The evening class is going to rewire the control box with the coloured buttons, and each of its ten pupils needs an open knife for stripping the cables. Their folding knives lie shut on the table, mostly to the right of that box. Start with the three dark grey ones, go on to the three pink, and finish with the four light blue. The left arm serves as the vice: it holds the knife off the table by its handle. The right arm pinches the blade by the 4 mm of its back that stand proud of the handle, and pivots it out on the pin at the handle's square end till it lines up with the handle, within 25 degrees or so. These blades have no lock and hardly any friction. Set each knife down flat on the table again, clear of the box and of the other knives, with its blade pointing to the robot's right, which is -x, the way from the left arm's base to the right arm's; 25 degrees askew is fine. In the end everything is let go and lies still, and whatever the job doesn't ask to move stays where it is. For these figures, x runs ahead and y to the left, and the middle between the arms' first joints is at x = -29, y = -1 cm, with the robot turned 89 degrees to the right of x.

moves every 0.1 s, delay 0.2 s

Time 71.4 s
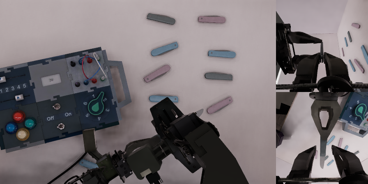C582 R534662243499600498445501584046 L530662238585500552500600499008

R502502499 L500502499
R502502499 L500502500
R502501499
R502501499 L500502500
R502501499 L500502500
R502501499 L500502500
R502500499 L499502500
R502501499
R502501499 L499502500
R502501499
R502501500 L499502500
R502501499 L499502501
R502501499
R503501499 L499502501
R502501499 L499502501
R502501499 L499502501
R502501499
R502501499 L499502501
R503501499 L499502501
R502501499 L499502501
R502501499 L499502500
R503500497501505500488 L499502500
R503500494502508501488 L499502501
R503499495502507501460 L499502501
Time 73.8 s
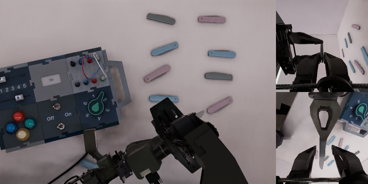C582 R534663242500600498446502584044 L531662237586500551501600499008

R502498498501503500465 L499502501
R502499498500501500479
R501499498500501500482 L499502501
R501499499501501500482 L499502501
R502499499501501500482 L499502501
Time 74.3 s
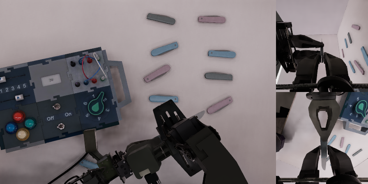C582 R535663241499600499451501587019 L531662237586500551501600499008

R502499499 L499502501500499501523
R501499499 L499502501500499501523
R501498499 L499502501500499501517
R502498499
R502498499
R502499499
R501498499
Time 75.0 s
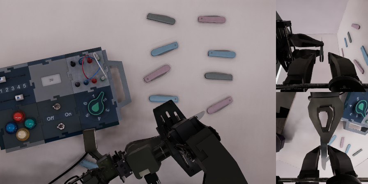C582 R535663241499600499452501588019 L531662238585500552501600498029

R508499503 L501500499500500500515
R516500507 L500501499500500500515
R524509511 L488501492500501500508
R529518513 L476500485
R522529510500506500490 L467498480
R514537504499511499490 L463496480
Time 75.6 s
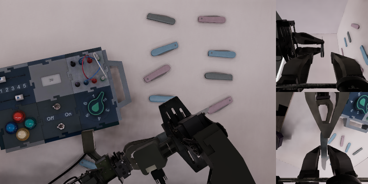C582 R539665244498600499451500587019 L529662236585500552500600498044

R508536500499512499490 L466497482
R504536499500513499490 L469497484
R504539497500515499490 L470497485
R502535497500513499490 L474498487
R502537496500512500490 L484500492
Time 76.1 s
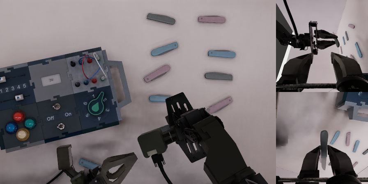C582 R543679246498600499465500594019 L516661227586500551501600499044

R501539497500513500490 L492501497
R501536497500512499490 L496502499
R502533497500513499490 L497503500
R502529497500512499490 L496503500
R502526497500511500490 L496503500
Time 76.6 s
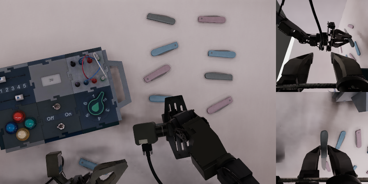C582 R542695246498600500485500599019 L511660224586499551501600499044

R502516497499506500490 L497503500
R503514497 L497503501
R503512498 L497503501
R503513498 L497503500
R503511497 L498502500
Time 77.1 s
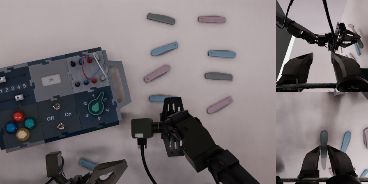C582 R542704246498600499496501600019 L511660224586499551501600499044

R503509498 L497503501
R504507499 L498503500
R503507498 L497503501
R504509497 L497504500
R504506498 L497503501
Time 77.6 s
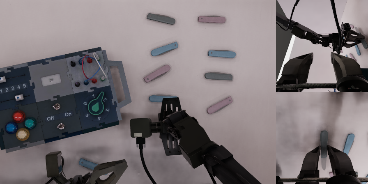C582 R542708246498600499496501600019 L511660224586499551502600499044

R504503498 L497503500
R504501498 L497503501
R505500498 L497503501
R504500499 L497503501
R504500498 L497504501
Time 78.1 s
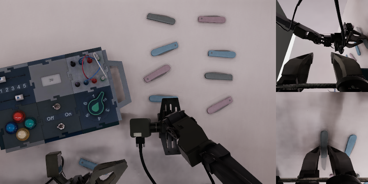C582 R542710246498600499496501600019 L511660224586499551502600499044

R504500498 L497503500
R504500498 L498502500
R504500498 L498503500
R504500498 L497503500
R502499500 L497503501
R502499500 L497503501
R502499501 L497503501
L497503500
L497503500
L497503500
L497504500
L497503501
L498503500
L498503500
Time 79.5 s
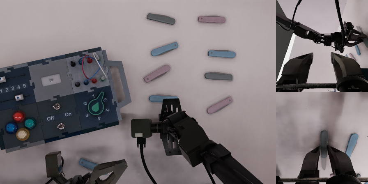C582 R543711246498600499496501600019 L511660224586499551501600499044

L498503501
L497503501
L498502501
R499498501 L498503501
L498503500
L498503500
L498503500
L498503500
R499500500500500500518 L498503501
R499500500500500500518 L498503500
R500500500500500500515 L498503500
L498503500
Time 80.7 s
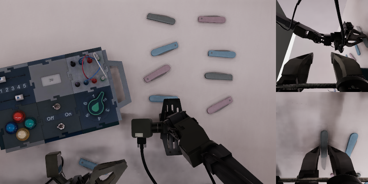C582 R543710246498600499497501600027 L511660224586499551501600499044

L498503501
L498503500
L498503501
R500488500 L498503501
R500476500 L498502500
R506466505500501500500 L498503501
R513463510 L498503501
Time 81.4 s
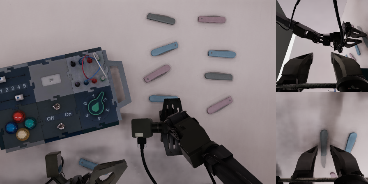C582 R543708246498600499497501600036 L511660224586499551501600499044

R522469520501502500524 L497503501
R528477526501502500524 L498503501
R531482528501502500514 L498503501
R532487528 L498503501
R532490530501502500500 L498503501
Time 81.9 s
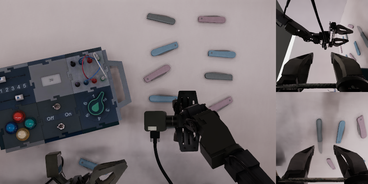C582 R551696251499600499499501600058 L511660224586499551501600499044

R534492530 L498503501
R534497529500502500500 L498503501
R534500528 L498503501
R534502528500502500500 L498503501
R534503529 L498503500
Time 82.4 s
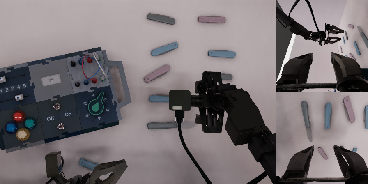C582 R565692263499600500502500600059 L511660224586499551501600499044

R535504529500502500500 L498504501
R534505529 L498503500
R534507529500502500500 L498503501
R534510528500502501500 L498503501
R525509522 L498503501
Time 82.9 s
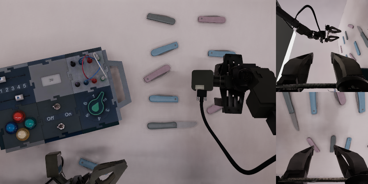C582 R579693274499600500505500600059 L511660224586499551501600499044

R521511519500502500500 L498503501
R519514519 L498503501
R513520514 L498503500
R509522508 L498503501
R503519506 L498503501
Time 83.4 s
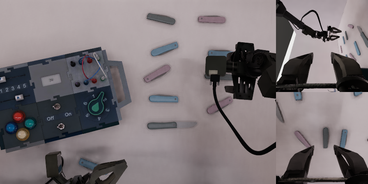C582 R589698282499600499508501600059 L511660224586499551501600499044

R502516505 L498503501
R502514504 L498503501
R502512504 L498503500
R501510504 L498503500
R501509503 L498503501
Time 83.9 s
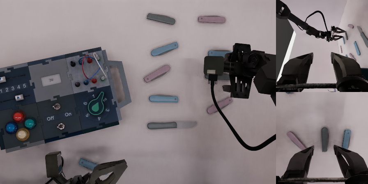C582 R590706284499600499508501600059 L511660224586499551501600499044

R502509503 L498503501
R502509503 L498503501
R501508502 L498503501
R501505502 L498503501
R502503502 L498503501
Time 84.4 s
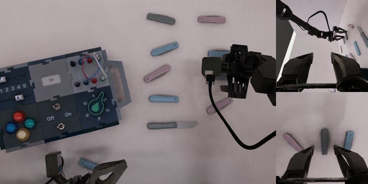C582 R590709284499600499508501600059 L511660224586499551501600499044

R501502502 L498503500
R501501502 L498503501
R502501502 L498503500
R501501502 L498503500
R502501503 L498503501
R501501502 L498503501
R502501502 L498503501
R501501503 L498504500
R502501502 L498503501
R502501502 L498503501
R501501502 L498503501
R502501503 L497503501
R501501503 L498503500
R501501502 L498503501
R502501502 L498503501
R502501503 L498503501
R502501502 L498503501
R501501502 L498503501
R502501502 L498503500
R501501502 L498503501
R502501502 L498503501
R502501502 L498503500
R501501502 L498503501
R502503502 L498503501
R501505502 L498503501
R501507502 L498503501
R502506502 L498503500
R502504502500500500460 L498503501
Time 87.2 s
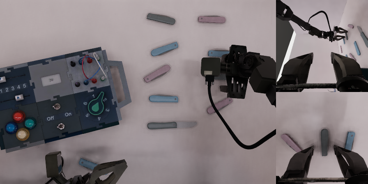C582 R590711284499600499508501600059 L511660224586499551501600499044

R502503502501500500460 L498503501
R502502502501500500460 L498502501
R501502501500500500472 L498503500
R501501500499500500479 L498503501
R501502500499500500479 L498503501
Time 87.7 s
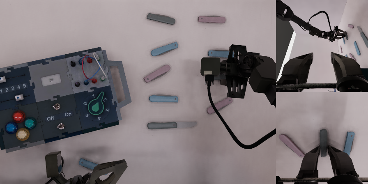C582 R590711284499600500508500600022 L511660224586499551501600499044

R500502500500500500479 L498503501
R500491500 L498503501
R500479500 L498503501
R495466497500496500490 L498503501
R491458497501493500490 L498503501
R490463498501492500490 L498503501
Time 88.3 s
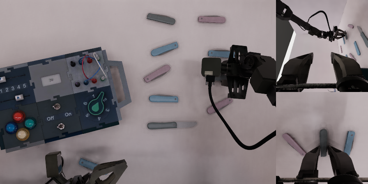C582 R590708283499600499508501600022 L511660224586499551501600499044

R485465495501492500490 L498503500
R480465491501491500490 L498503500
R478463491501491500490 L498503500
R476465489501491500490 L498503500
R473467486501491500490 L498502501
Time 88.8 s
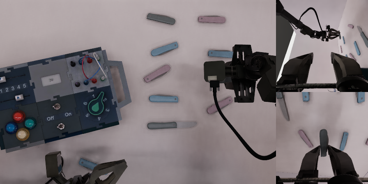C582 R586694279499600499498501600022 L511660224586499551501600499044

R473469485501491501490 L498503500
R471471484500491501490 L498502501
R470473483500491500490 L498502501
R470475483500491500490 L498502501
R468478481500491500490 L499502500
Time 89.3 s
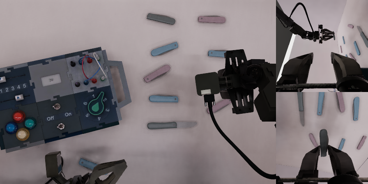C582 R575681272499600499486501599022 L511660224586499551501600499044

R468479481500491500490 L499502500
R468480481500492500490 L499502500
R467482480500492500490 L507504504
R467484480500492500490 L515506509
R467485480500491500490 L520507512
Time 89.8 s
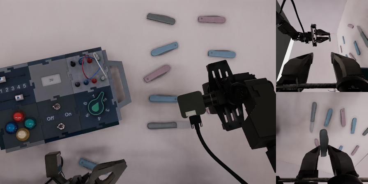C582 R562671263499600499474500597022 L511660224586500551501600499044

R466487479500491500490 L523506514
R465488478500491500490 L524506515
R467491479500492500490 L523505514
R471493481500492500490 L515503509
R476496484499493500490 L508500505
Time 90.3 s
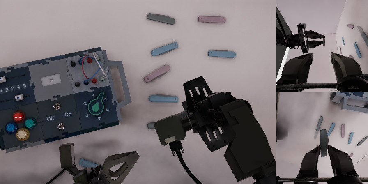C582 R548665253499600500462500593022 L519663229586501551500600498044

R479497488499493500490 L504499503
R482498490499494500490 L503499502
R488499494500496500490 L503500501
R490500495500497500490 L503499501
R491501495499497500490 L503499502
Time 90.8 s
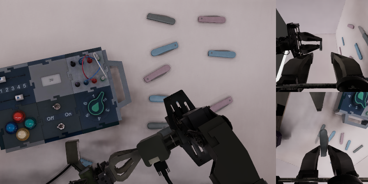C582 R540663246499600500453500589022 L521663231586501551500600498044

R490500495499496500490 L503499502
R491500495499496500490 L502499502
R490500495500495500490 L503499501
R490500495500495500490 L502499502
R492501496500496500490 L502499502
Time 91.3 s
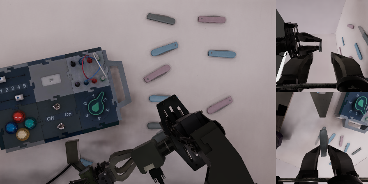C582 R537663244499600499450500587022 L521663231586501551500600498044

R495501498 L503499502
R497500500 L503499501
R498500501 L503499502
R498501500 L502499501
R498501500 L502499501
R498501500 L502499502
R497501500 L502499501
R497500500 L502500502
R498500501 L502499501
R498501501 L502499502
R497500501 L503499502
R498501500 L502499501
R498500501 L502499501
R498501500 L502499501
R498500501 L503499502
R498500500 L502499502
R498501501 L502500501
R498501501
R498501501
R498501500 L502499501
R498501501 L502499501
R498501501
R497501501
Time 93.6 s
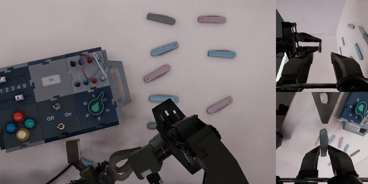C582 R535663242499600500447500585022 L521663231586501551500600498044

R498500500
R498501501 L501498501
R498501500
R498501501
R497501502 L504498502
R496501503501499501490 L507496504
R496501503 L515496508
R497501502 L521494512
R498501500 L521495512
R498501501 L518497510
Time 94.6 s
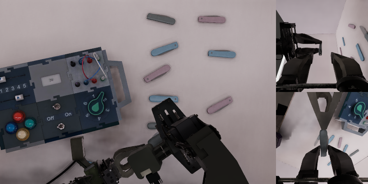C582 R535663243498600501447498585022 L525663233586501552500600498044

R498501500 L513499507500500500487
R498501501 L509500504500500500487
R498501501 L504501502500500500462
R498501500 L502500500500500500468
R498501500 L501500499500500500482
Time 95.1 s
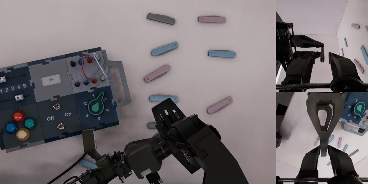C582 R535663243498600501447498585022 L530662237585501552500600499025

R498501500 L502499499500500500493
R498501500 L502499499500500500493
R497501501 L502498500500500500493
R498501500499499500519
R498501500499499500519
R498501501499499500516
R498501501 L502497498
